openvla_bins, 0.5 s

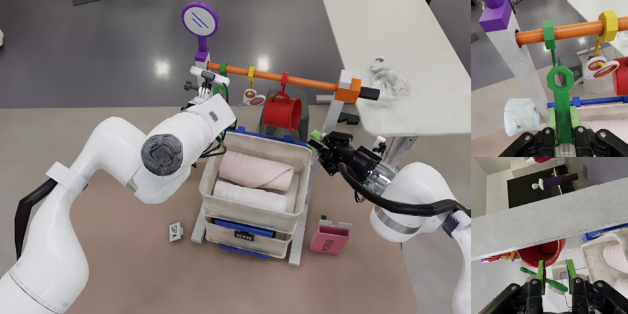R 207 -46 948, -72 -55 42, -8 68 73, 31. L -45 -113 889, 21 -33 92, 97 22 -14, 18. Camera 1233, 0 -55 -84

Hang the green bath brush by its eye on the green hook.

128 128 128 128 128 128 91 126 124 129 131 128 125 0
